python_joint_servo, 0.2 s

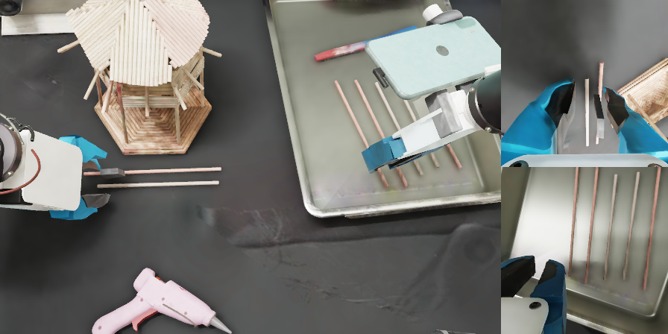R joints -11 75 -51 17 60 103, 263 -263 69, 25 15 -96, 23 -97 -9, 15. L joints -12 81 -49 -10 44 40, 293 94 26, 25 -29 -92, 95 -12 30, 10. Camera 5 32 697, 39 -18 -90, -19 -98 11
right.servo_j([-0.184, 1.307, -0.883, 0.290, 1.043, 1.801])
right.gripper.move(0.015)
left.servo_j([-0.217, 1.421, -0.849, -0.168, 0.760, 0.706])
left.gripper.move(0.010)

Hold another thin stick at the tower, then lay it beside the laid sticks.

right.servo_j([-0.276, 1.332, -0.872, 0.347, 1.075, 1.751])
left.servo_j([-0.164, 1.314, -0.880, -0.187, 0.865, 0.763])
left.gripper.move(0.011)
